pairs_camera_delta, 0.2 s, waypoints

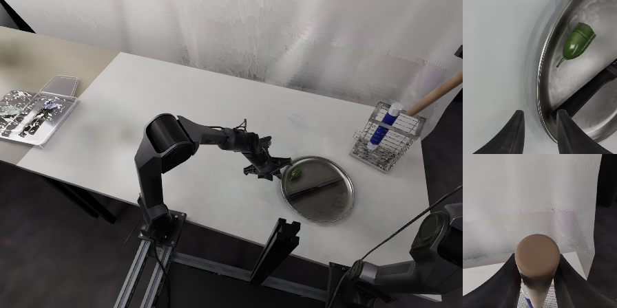R 538 -202 523, 36 -50 79, 90 40 -16, 26. L 150 75 862, 50 49 71, 86 -22 -46, 25. Camera 833, 1 -55 -83

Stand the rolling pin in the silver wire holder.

R: position x=+13 y=+3 z=+9 rotation rx=-1.5 ry=+0.5 rz=+0.7 grip=-26 | L: position x=+2 y=+6 z=+3 rotation rx=-0.5 ry=-0.6 rz=+0.2 grip=-1
